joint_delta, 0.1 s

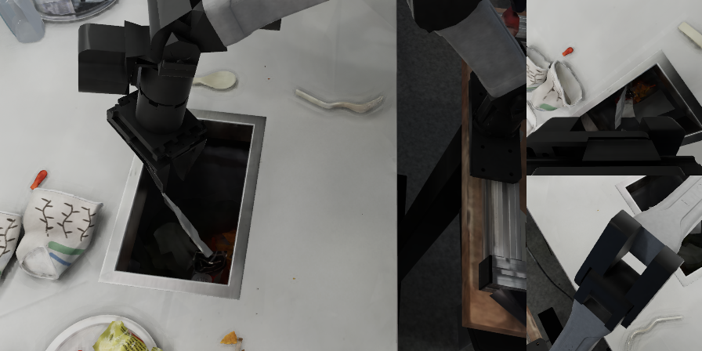R joints 20 131 113 -55 -2 55, 450 208 51, 27 14 -95, -54 -80 -26, 32. Camera 273 495 650, 8 -46 -88, -98 -18 0

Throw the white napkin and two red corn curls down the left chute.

R500502507496500500502
